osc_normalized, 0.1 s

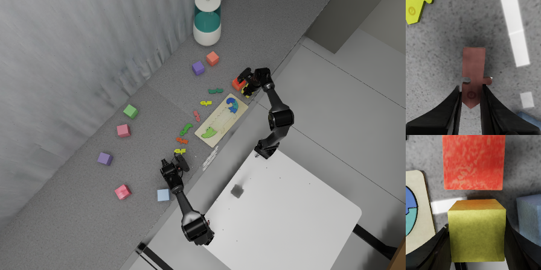R 262 -485 49, 20 -3 -98, -14 -99 0, 50. L 318 146 57, 17 -8 -98, -90 39 -18, 20. Camera 80 183 1365, 17 -22 -96, -79 -61 0

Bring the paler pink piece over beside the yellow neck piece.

[0.003, 0.002, -0.004, 0.000, 0.000, 0.000, 0.10, 0.005, -0.061, -0.030, 0.008, 0.011, -0.066, 0.71]
